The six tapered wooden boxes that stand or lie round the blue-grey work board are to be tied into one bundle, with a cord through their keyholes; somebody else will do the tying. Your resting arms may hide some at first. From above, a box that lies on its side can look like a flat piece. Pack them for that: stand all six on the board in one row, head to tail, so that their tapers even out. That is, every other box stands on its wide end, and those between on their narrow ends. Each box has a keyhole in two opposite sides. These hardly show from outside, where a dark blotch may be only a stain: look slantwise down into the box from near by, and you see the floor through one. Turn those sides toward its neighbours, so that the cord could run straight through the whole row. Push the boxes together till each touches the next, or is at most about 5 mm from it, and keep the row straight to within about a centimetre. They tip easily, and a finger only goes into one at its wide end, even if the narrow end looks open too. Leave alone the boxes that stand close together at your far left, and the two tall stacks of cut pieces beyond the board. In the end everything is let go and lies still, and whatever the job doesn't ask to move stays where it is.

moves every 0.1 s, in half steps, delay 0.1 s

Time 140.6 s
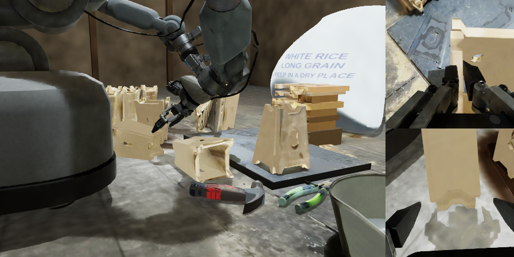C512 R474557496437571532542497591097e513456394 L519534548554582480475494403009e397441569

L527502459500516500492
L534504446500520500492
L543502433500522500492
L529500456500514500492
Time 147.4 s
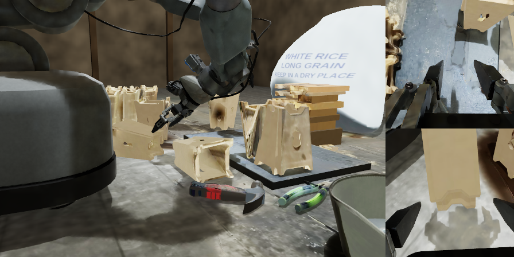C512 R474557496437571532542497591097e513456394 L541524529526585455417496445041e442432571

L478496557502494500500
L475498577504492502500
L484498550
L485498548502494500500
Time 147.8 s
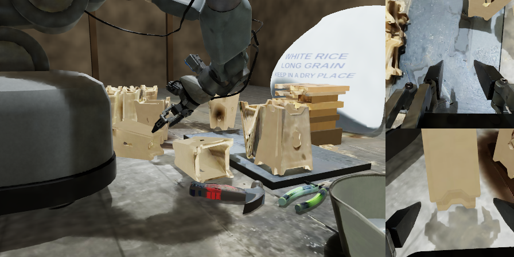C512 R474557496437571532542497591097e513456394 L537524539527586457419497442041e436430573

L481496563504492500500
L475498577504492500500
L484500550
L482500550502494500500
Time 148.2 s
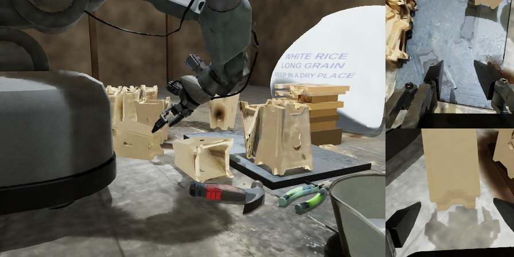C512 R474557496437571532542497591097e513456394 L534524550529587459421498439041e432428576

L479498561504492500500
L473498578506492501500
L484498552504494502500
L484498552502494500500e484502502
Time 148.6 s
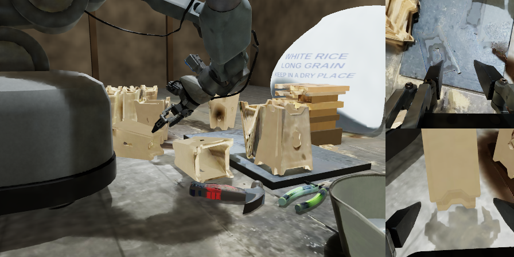C512 R474557496437571532542497591097e513456394 L529524561531588463424499435041e428427577

L481496563502494500500e480502502
L473500580504490502500
L484500552504492500500
L483500548504494500500
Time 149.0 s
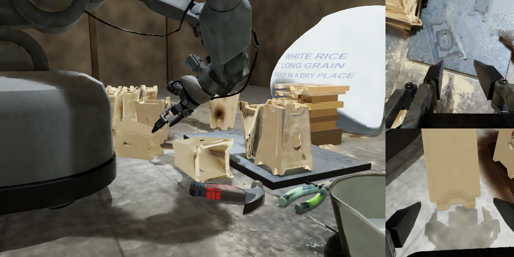C512 R474557496437571532542497591097e513456394 L526524571532588466426500432041e425426578

L479500559504494500500
L476498569504492502500
L476498571504490502500
L478498571504490500500
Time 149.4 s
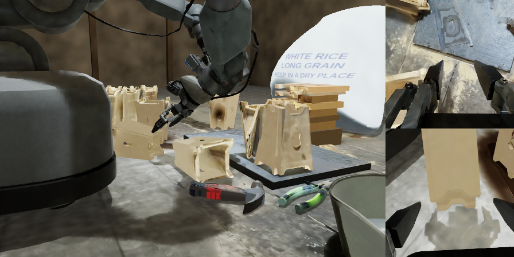C512 R474557496437571532542497591097e513456394 L522525583533589470430502429041e423425579

L482498556504492500500
L484502556504490502500
L486504554504490500500
L489500544504494500500
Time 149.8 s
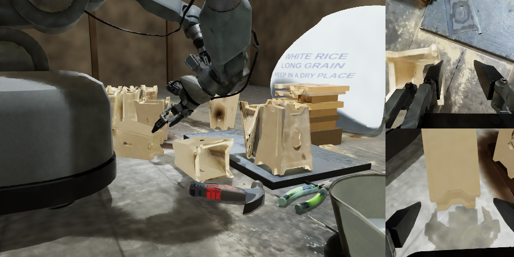C512 R474557496437571532542497591097e513456394 L518525593535590474434503425041e421424580

L490502537504494500500
L490508535504492500500
L490508533504492500500
L491512525502494502500
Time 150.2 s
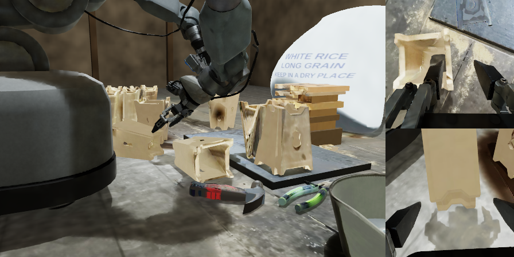C512 R474557496437571532542497591097e513456394 L517527600536591478438506422041e421424580

L496512521502494502500
L500512514
L499510510502496500500
L499512508504496500500
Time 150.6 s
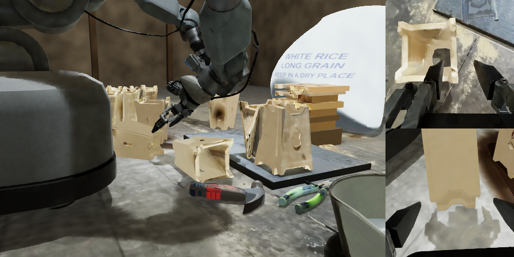C512 R474557496437571532542497591097e513456394 L516529603536591480441506420041e421425579

L500514504502494500500
L502512500502494500500
L502508500
L502502496
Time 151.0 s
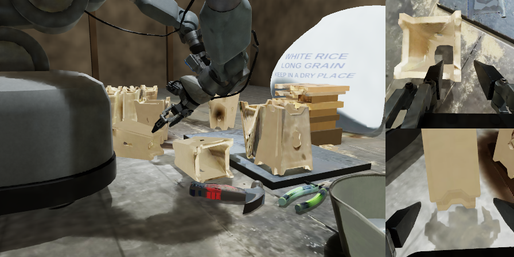C512 R474557496437571532542497591097e513456394 L516532605537591484444508418041e421426579

hold
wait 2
R485518508500496500500
R468534516500490500500
R450548520500492502500
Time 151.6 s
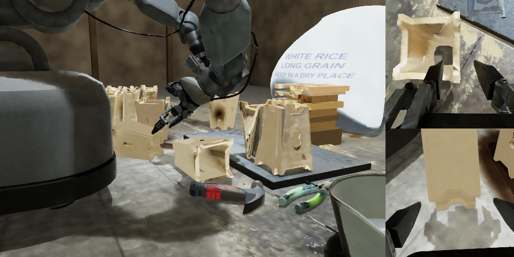C512 R473558497436571531540497591097e512457396 L516532604537591484444508418041e421426579

R450554518
R461546509
R473530507
R481522508
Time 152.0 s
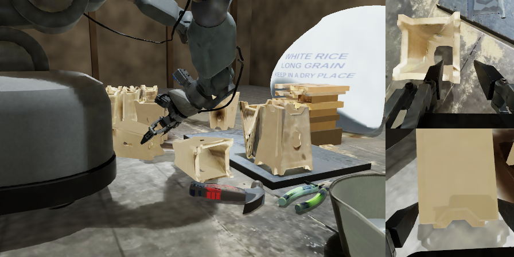C512 R464566501435570529538497592097e507461403 L516532604537591484444508418041e421426579

R487514506498500500460
R492506501498500500460
R500502498500500500460
R500502498500500500460
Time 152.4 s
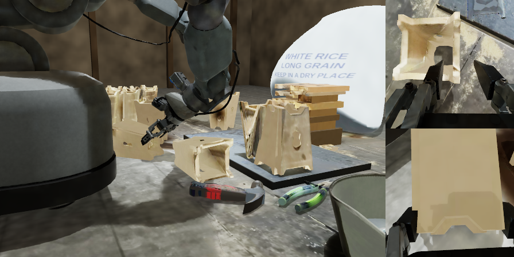C512 R462569502435570529538497592079e506463405 L516532604537591484444508418041e421426579

R498502498500500500460
R498502498500500500460
R502488502
R504474504
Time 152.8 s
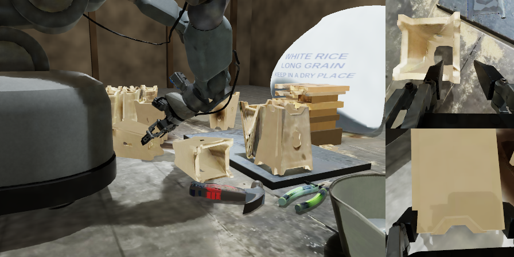C512 R462569502435570529538497592079e506462405 L516532604537591484444508418041e421426579

R509452511
R512434521
R508452517
R501478512
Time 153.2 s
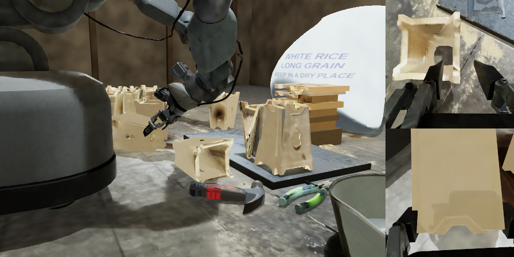C512 R464562502435571528538498592079e509460402 L516532604537591484444508418041e421426579

R498494502
hold
R498496502
R496496504
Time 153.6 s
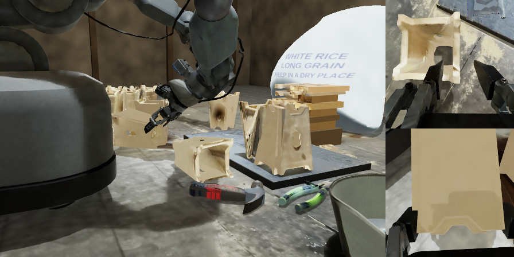C512 R465560503435571529538497592079e509460402 L516532604537591484444508418041e421426579

R496496504
R498498502
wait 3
R500464502
R500430502
R513402511502492484490
R524392513503486470490
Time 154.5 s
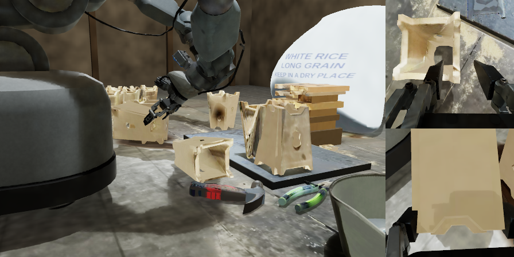C512 R464554503435570528539498592079e511458399 L516532604537591484444508418041e421426579

R537398520504482463490
R550418518504482463490
R564450517502484464490
R570468516502486464490
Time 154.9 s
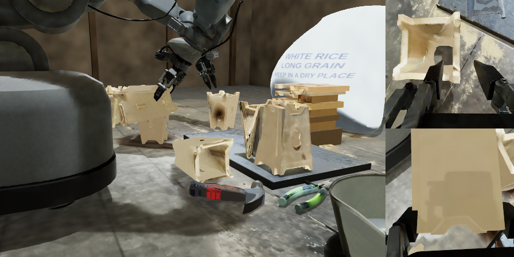C512 R473536506451584523528490596079e521449399 L516532604537591484444508418041e421426579

R543486509501492478490
R542490511501490478490
R558496511498488468490
R569490520500486462490
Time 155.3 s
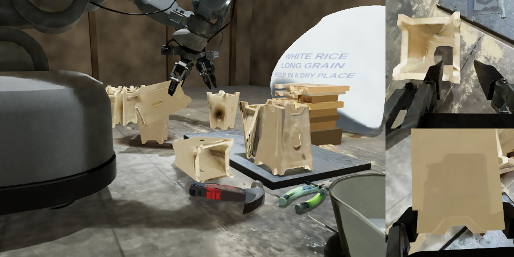C512 R486532508470593520516484597079e527442404 L516532604537591484444508418041e421426579

R565492519500484462490
R562498515500484464490e514476533
R562500515502486464490e510478531
R560502515500486464490
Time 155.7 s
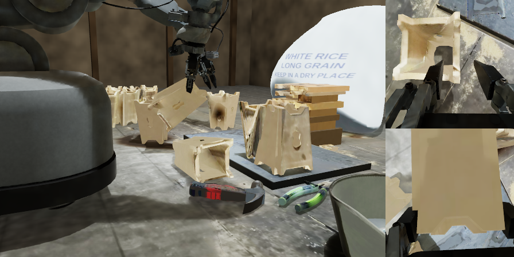C512 R500531512493598518501482598079e530436412 L516532604537591484444508418041e421426579

R558504515500486462490
R560506515500486462490
R558510511500486462490
R556510512500486462490
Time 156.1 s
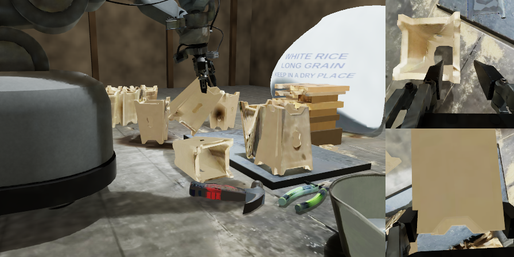C512 R510531515514597519488483598079e532432418 L516532604537591484444508418041e421426579

R554510512500486464490
R553510510500486464490
R553510510500486462490
R549514506500486462490e484518520
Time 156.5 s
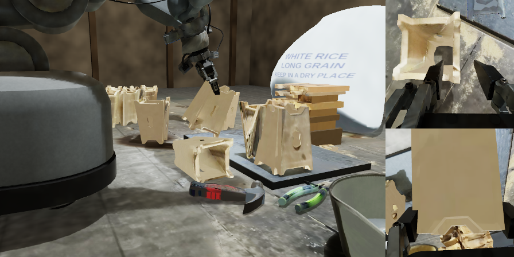C512 R522533518540589522472488595079e531430425 L516532604537591484444508418041e421426579

R549514506500486462490e479530512
R542522499498488464490
R540522499500488464490
R541524487501490470490e481536488
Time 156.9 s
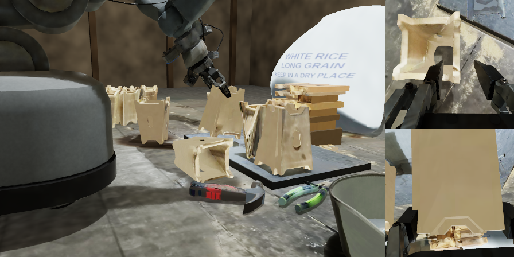C512 R530535520557577527462496592079e528433429 L516532604537591484444508418041e421426579

R539528475499492478490e482546466
R523524475499498490490
R518514480
R516508482e494522462
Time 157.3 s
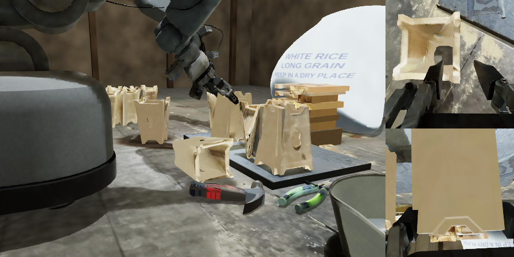C512 R537539517567568531456503590079e525439425 L516532604537591484444508418041e421426579

R517510476e491528457
R510510479
R507504487
R509502489
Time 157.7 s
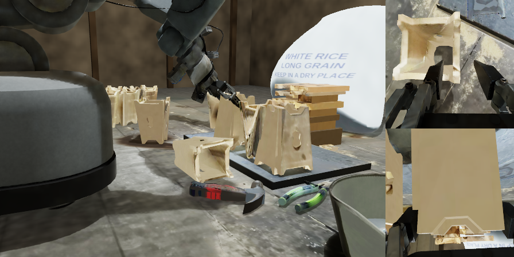C512 R539541513567568531456503590079e525443419 L516532604537591484444508418041e421426579

R509500491e491518475
R509500491e489522471
R507506487
R509504489
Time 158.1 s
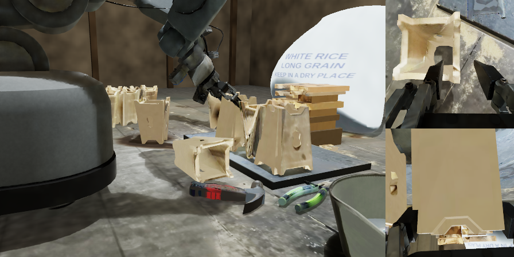C512 R540542511567567531456503590079e524445415 L516532604537591484444508418041e421426579

R507502491
R505502493
R504502496
R504502496
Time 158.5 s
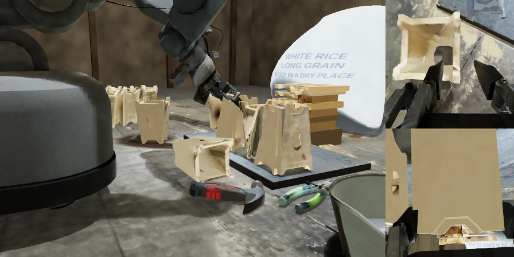C512 R540542510567567531456502590079e524445414 L516532604537591484444508418041e421426579

R504502496
R504502496
R504502496
R502502496
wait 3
R502502498498500500521
R502502498498500500521
R502500498500500500519
R500498502500500500506
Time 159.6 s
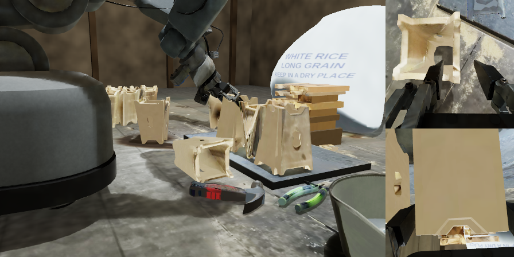C512 R541542510567567531456503590093e524445414 L516532604537591484444508418041e421426579

R498498504
R497498506
R497498506
R477478497
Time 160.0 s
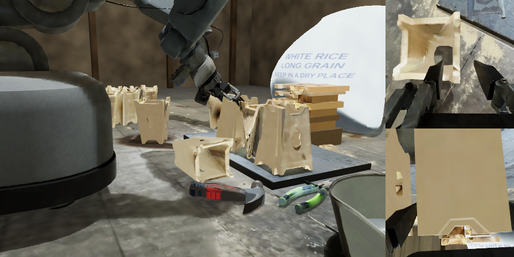C512 R541542509568567530456503590099e524445414 L516532604537591484444508418041e421426579

R460458486
R442436483
R435426477e503500475
R439416475e504498467
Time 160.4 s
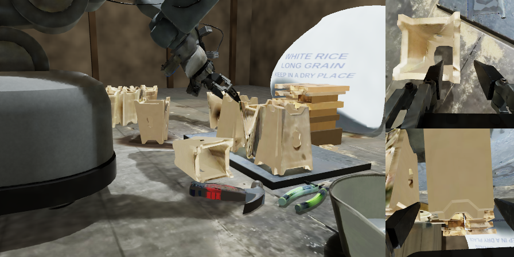C512 R534533505568567529457504590099e526443412 L516532604537591484444508418041e421426579

R446414472
R463416456507492507500
R473422437511486511500e529454398
R481446426510486513500e518456377
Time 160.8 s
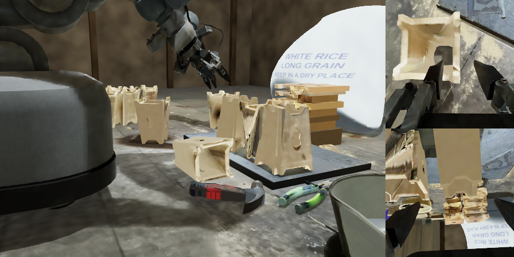C512 R525519499566568532455502589099e528440405 L516532604537591484444508418041e421426579

R484460433510486513500
R491470439509488511500
R494476434507488511500
R496476432507488511500
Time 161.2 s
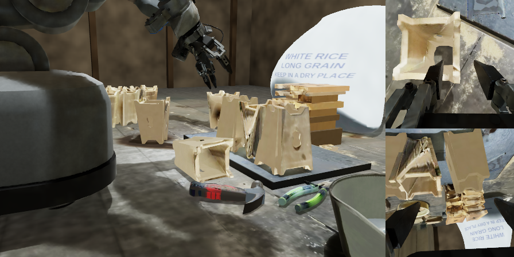C512 R523511485557571542447492585099e531430381 L516532604537591484444508418041e421426579

R498476432509490511500
R496478432509488511500
R498480430507488511500
R502480431507488511500
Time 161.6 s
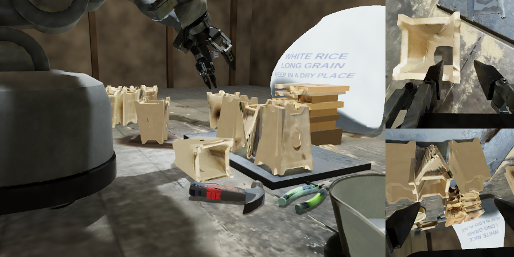C512 R522507469546572552441482578099e523414354 L516532604537591484444508418041e421426579

R500478434510488513500
R504478429509490511500
R504480429507490511500
R504480431507488511500
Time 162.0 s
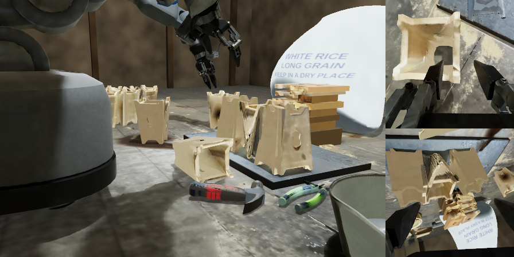C512 R522504457535572559436472572099e509399335 L516532604537591484444508418041e421426579

R508480429507490509500
R512482428507492509500
R512480430507492509500
R514480428507490507500
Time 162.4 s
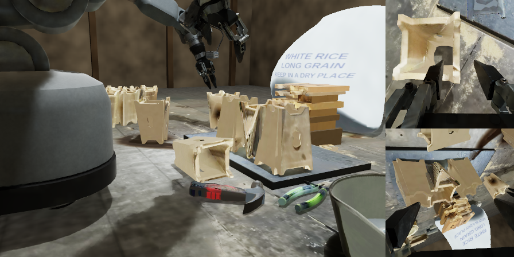C512 R520500442522571567433461563099e487387322 L516532604537591484444508418041e421426579

R512484432507492505500
R513490456e471476495
R510492465502498502500e484480498
R501490470502494504500
